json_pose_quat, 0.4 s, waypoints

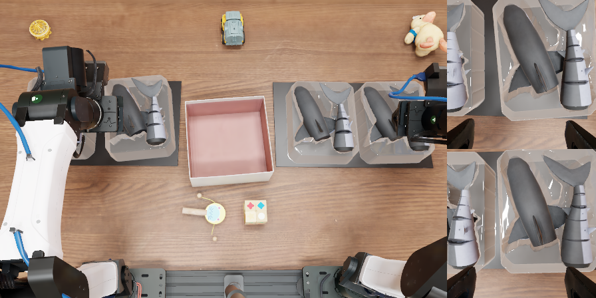R 324 -365 190, 38 1 -92, -2 -100 -2, 63. L 334 270 190, 36 0 -93, 1 -100 0, 66. Camera 28 38 907, 31 -2 -95, -1 -100 1
{"right": {"position": [0.324, -0.365, 0.190], "rotation": [0.008, -0.981, 0.011, -0.194], "gripper": 0.063}, "left": {"position": [0.334, 0.270, 0.190], "rotation": [0.002, 0.983, 0.003, 0.184], "gripper": 0.066}}

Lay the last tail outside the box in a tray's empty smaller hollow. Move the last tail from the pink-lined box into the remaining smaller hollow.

{"right": {"position": [0.326, -0.364, 0.196], "rotation": [0.005, -0.980, 0.009, -0.199], "gripper": 0.064}, "left": {"position": [0.333, 0.272, 0.197], "rotation": [0.004, 0.980, -0.005, 0.197]}}
